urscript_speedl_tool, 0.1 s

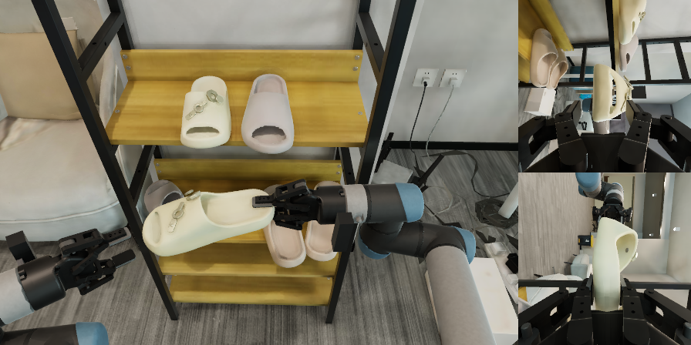R -1 593 471, -100 0 -4, 0 -100 -1, 26. L -242 578 375, 82 11 56, 11 -99 4, 56. Camera 1401, -1 72 69, 100 1 0

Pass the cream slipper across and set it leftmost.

speedl(in_tool([-0.002, -0.008, 0.005, 0.00, 0.06, 0.00]), a=5) # right
rq_move(255) # right
speedl(in_tool([-0.003, -0.006, 0.004, 0.00, -0.03, 0.00]), a=5) # left
rq_move(87) # left
